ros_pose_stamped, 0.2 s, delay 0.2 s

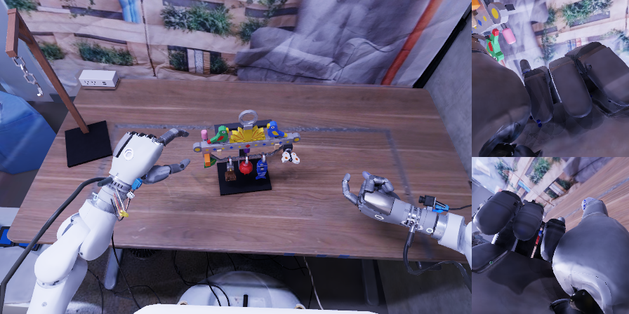R 484 -290 184, 98 21 -2, 20 -98 -5, 38, tips -52 -140 241, -48 -186 240, -19 -135 143, 4 -133 146, 21 -137 140. L 464 164 295, 70 -36 -61, 68 7 73, 54, tips -86 134 218, -87 200 218, -35 141 113, -14 141 110, 7 145 107. Camera 30 10 881, 58 4 -81, 6 -100 0
right_pose: {position: {x: 0.4840, y: -0.2901, z: 0.1841}, orientation: {x: -0.712, y: -0.055, z: -0.694, w: 0.091}}
right_gripper: {position: 0.0382}
right_thumb: {thumb_x: -0.0521, thumb_y: -0.1403, thumb_z: 0.2406}
right_index: {index_x: -0.0478, index_y: -0.1859, index_z: 0.2400}
right_middle: {middle_x: -0.0188, middle_y: -0.1352, middle_z: 0.1433}
right_ring: {ring_x: 0.0043, ring_y: -0.1326, ring_z: 0.1461}
right_little: {little_x: 0.0212, little_y: -0.1368, little_z: 0.1397}
left_pose: {position: {x: 0.4642, y: 0.1640, z: 0.2947}, orientation: {x: 0.665, y: 0.603, z: 0.153, w: 0.413}}
left_gripper: {position: 0.0539}
left_thumb: {thumb_x: -0.0864, thumb_y: 0.1342, thumb_z: 0.2178}
left_index: {index_x: -0.0866, index_y: 0.1995, index_z: 0.2179}
left_middle: {middle_x: -0.0350, middle_y: 0.1415, middle_z: 0.1134}
left_ring: {ring_x: -0.0136, ring_y: 0.1413, ring_z: 0.1096}
left_little: {little_x: 0.0071, little_y: 0.1450, little_z: 0.1073}

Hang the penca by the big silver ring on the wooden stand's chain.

right_pose: {position: {x: 0.4833, y: -0.2894, z: 0.1837}, orientation: {x: -0.712, y: -0.056, z: -0.694, w: 0.091}}
right_gripper: {position: 0.0408}
right_thumb: {thumb_x: -0.0520, thumb_y: -0.1405, thumb_z: 0.2405}
right_index: {index_x: -0.0477, index_y: -0.1857, index_z: 0.2400}
right_middle: {middle_x: -0.0188, middle_y: -0.1351, middle_z: 0.1434}
right_ring: {ring_x: 0.0043, ring_y: -0.1326, ring_z: 0.1462}
left_pose: {position: {x: 0.4678, y: 0.1279, z: 0.3140}, orientation: {x: 0.692, y: 0.550, z: 0.286, w: 0.369}}
left_gripper: {position: 0.0615}
left_thumb: {thumb_x: -0.0869, thumb_y: 0.1329, thumb_z: 0.2178}
left_index: {index_x: -0.0873, index_y: 0.2011, index_z: 0.2178}
left_ring: {ring_x: -0.0136, ring_y: 0.1413, ring_z: 0.1095}
left_little: {little_x: 0.0071, little_y: 0.1452, little_z: 0.1071}
